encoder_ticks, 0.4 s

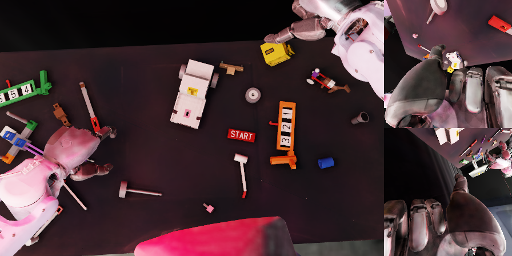R joints 117 -55 -29 86 -64 -4 2, 588 -186 320, 27 53 -80, -96 11 -26, 94, tips -65 -36 198, -66 -149 200, -28 -75 101, -8 -76 93, 11 -84 84. L joints 115 -80 -46 118 -98 -4 -5, 371 213 151, 3 -28 -96, 98 -17 8, 61, tips -55 61 198, -55 135 198, -28 79 96, -7 80 91, 12 87 82. Camera 240 24 946, 20 -2 -98, -11 -99 0
3374,1417,1723,3027,1323,1999,2066,94,-65,-36,198,-66,-149,200,-28,-75,101,-8,-76,93,11,-84,84,3351,1143,1522,3395,939,1999,1991,61,-55,61,198,-55,135,198,-28,79,96,-7,80,91,12,87,82

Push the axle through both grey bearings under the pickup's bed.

3374,1417,1723,3027,1323,1999,2066,94,-65,-36,198,-66,-149,200,-28,-75,101,-8,-76,93,11,-84,84,3335,1128,1504,3413,894,1992,1984,60,-55,61,198,-55,135,198,-28,79,96,-7,80,91,12,87,82
